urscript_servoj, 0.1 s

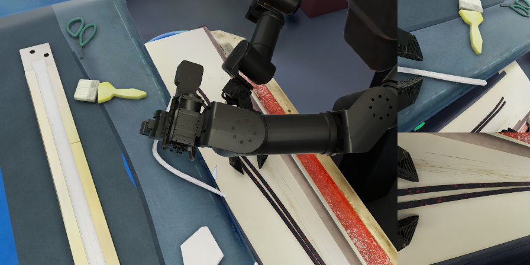R joints -19 -19 53 -91 19 35 52, 337 47 7, 0 54 -84, 100 0 0, 54. L joints -74 22 -50 -46 -3 -15 -84, 624 84 358, 6 -61 -79, -85 38 -36, 27. Camera 806 777 1233, -24 -59 -77, -93 38 0
servoj([-0.3335, -0.3259, 0.9263, -1.5809, 0.3321, 0.6168, 0.9077]) # right
rq_move(109) # right
servoj([-1.2909, 0.3910, -0.8705, -0.8088, -0.0458, -0.2617, -1.4668]) # left
rq_move(182) # left

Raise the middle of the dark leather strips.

servoj([-0.3314, -0.3293, 0.9262, -1.5887, 0.3325, 0.6200, 0.9086]) # right
rq_move(163) # right
servoj([-1.2878, 0.3944, -0.8703, -0.8137, -0.0455, -0.2614, -1.4660]) # left
rq_move(224) # left
